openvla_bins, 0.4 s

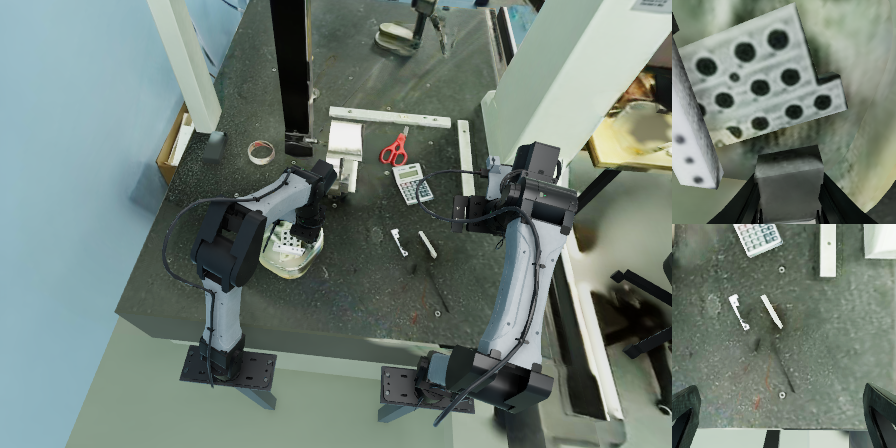R 287 -7 748, 0 8 100, 100 9 -1, 98. L -69 31 1006, 0 48 87, 31 -83 46, 32. Camera 932, 2 -52 -85

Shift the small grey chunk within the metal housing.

128 128 128 128 128 128 255 128 132 135 124 126 129 48
